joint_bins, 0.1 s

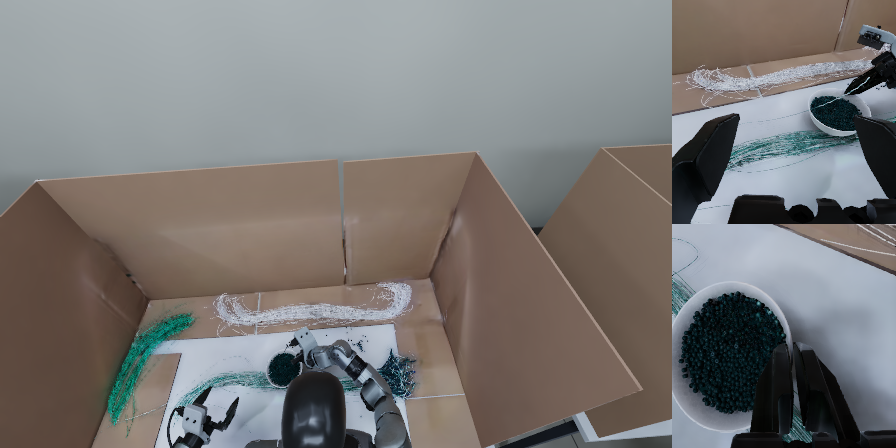R joints -66 -5 31 18 75 65 -28, 297 100 64, 31 55 -78, 58 -76 -30, 3. L joints 11 19 78 -40 -23 49 -82, 156 288 179, 91 -33 -26, -33 -94 4, 82. Camera -67 -36 1089, 68 0 -73, -2 -100 -2

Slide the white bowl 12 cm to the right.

132 121 127 121 131 132 129 0 128 128 128 128 128 128 128 255
